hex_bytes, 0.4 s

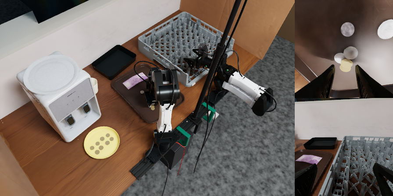R 259 946 1023, -78 8 63, 63 2 78, 93. L 40 1104 777, -10 100 -1, 97 10 24, 35. Camera 1134, 1 80 60, 100 -1 0

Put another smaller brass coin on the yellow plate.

8008008008008008000007C07FF88D80D78780B9F5
